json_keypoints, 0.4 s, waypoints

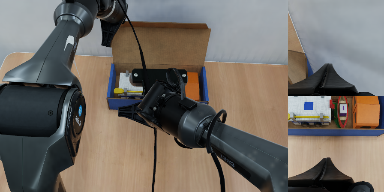R 287 15 106, 45 1 -89, 2 -100 0, 0. L 518 118 201, 67 -15 -73, 71 -16 69, 0. Camera -30 23 655, 56 4 -83, 7 -100 0
{"right": {"points": [233.4, 13.2, 213.6, 287.0, 24.9, 106.4, 287.4, 4.9, 106.4]}, "left": {"points": [438.0, 136.4, 288.7, 525.5, 116.9, 208.3, 511.3, 120.1, 194.5]}}

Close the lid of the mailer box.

{"right": {"points": [244.2, 11.7, 194.5, 297.3, 22.7, 87.0, 297.7, 2.7, 87.0]}, "left": {"points": [392.5, 148.8, 269.4, 473.4, 114.7, 187.0, 459.7, 120.4, 173.6]}}
